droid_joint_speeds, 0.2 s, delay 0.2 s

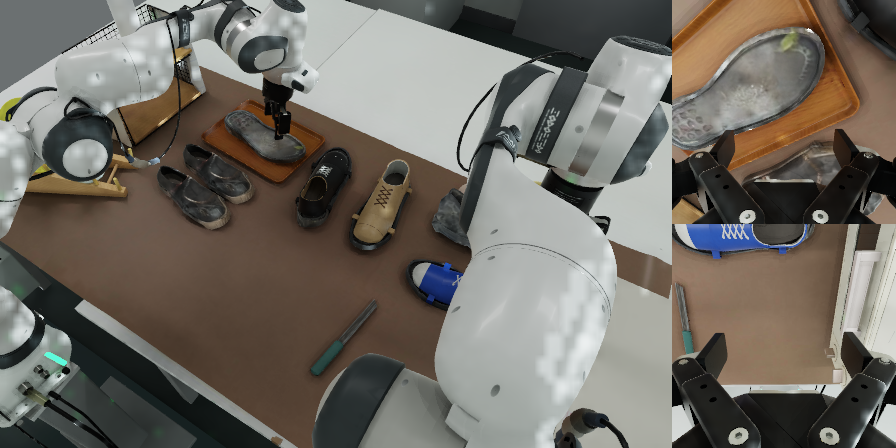R joints 4 2 -6 -93 -2 86 0, 532 -427 318, -16 -1 -99, 0 -100 1, 87. L joints -15 46 -10 -55 16 94 17, 718 257 121, -8 18 -98, -61 -79 -10, 87. Camera -6 -375 965, 51 31 -80, 52 -85 1

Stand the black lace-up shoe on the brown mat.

[0.00, 0.00, 0.00, 0.00, 0.00, 0.00, 0.00, 0.00, -0.08, -0.06, 0.00, -0.10, -0.10, 0.09, -0.53, 0.00]
